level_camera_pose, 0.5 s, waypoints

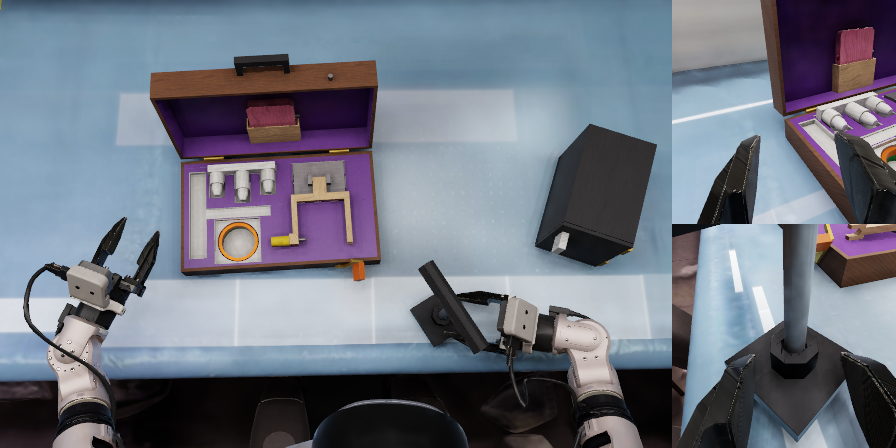R 171 911 116, -92 31 23, 25 0 97, 48. L -270 845 221, 37 9 93, 93 -1 -37, 45. Camera 940, 0 96 27, 100 0 0
R543728279408531523525500597048 L432711305537509593593499463045

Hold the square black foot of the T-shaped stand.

R538729279408531523524500597044
